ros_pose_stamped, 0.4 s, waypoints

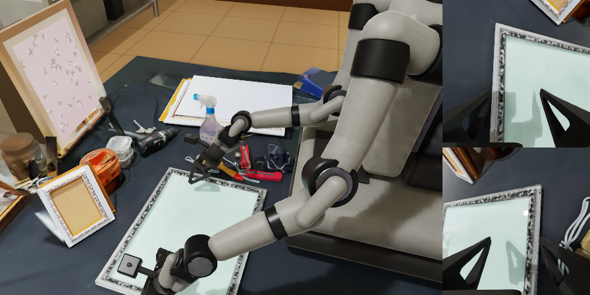R 508 59 38, 53 39 -76, 6 -90 -42, 89. L 483 430 33, 57 -26 -78, -2 -95 30, 89. Camera 199 784 814, 22 -73 -64, -96 -29 0
right_pose: {position: {x: 0.5080, y: 0.0588, z: 0.0379}, orientation: {x: -0.936, y: 0.029, z: -0.274, w: 0.217}}
right_gripper: {position: 0.0891}
left_pose: {position: {x: 0.4831, y: 0.4305, z: 0.0332}, orientation: {x: 0.944, y: 0.036, z: 0.294, w: 0.147}}
left_gripper: {position: 0.0886}

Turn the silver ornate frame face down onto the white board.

right_pose: {position: {x: 0.5054, y: 0.0754, z: 0.0388}, orientation: {x: -0.937, y: 0.028, z: -0.276, w: 0.212}}
left_pose: {position: {x: 0.4785, y: 0.4141, z: 0.0268}, orientation: {x: 0.947, y: 0.037, z: 0.283, w: 0.145}}
left_gripper: {position: 0.0890}
